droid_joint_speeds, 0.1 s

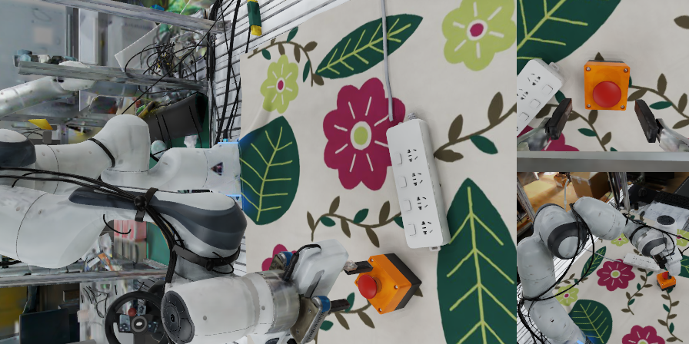R joints -10 18 -11 -124 4 142 54, 528 -207 120, 1 -2 -100, -55 -84 1, 79. Camera 1058 -13 673, -83 0 -56, 56 0 -83

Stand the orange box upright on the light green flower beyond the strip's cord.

[-0.01, 0.03, 0.00, 0.00, 0.00, 0.02, 0.01, 0.00]
